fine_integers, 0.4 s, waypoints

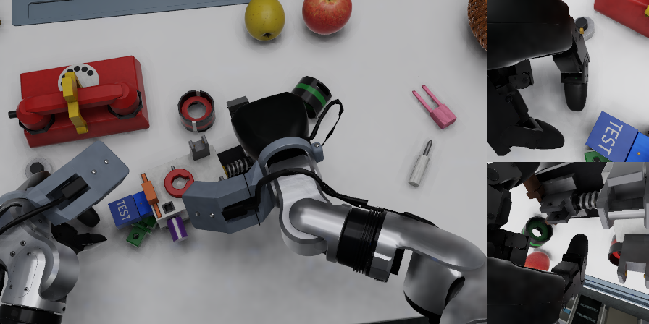R 322 -13 51, 5 -7 -100, 90 43 1, 80, tips -1 34 130, -3 127 124, -41 42 60. L 244 202 37, -30 -51 -80, -84 -26 48, 28, tips 5 -65 119, 1 -107 125, -40 -49 61. Camera 54 30 776, 34 -3 -94, -8 -100 0
32217,-1318,5054,16412,25844,-515,8048,-127,3430,12957,-344,12745,12440,-4091,4178,5981,24427,20214,3689,20899,-13770,381,2775,528,-6548,11909,145,-10692,12518,-3955,-4877,6061

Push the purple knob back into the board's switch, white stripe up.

32381,-1249,4428,18099,25078,-492,8578,-112,3503,12965,-329,12680,12447,-4091,4179,5978,24442,20260,3704,20924,-13781,377,3418,550,-6634,11891,164,-10617,12499,-3955,-4877,6054
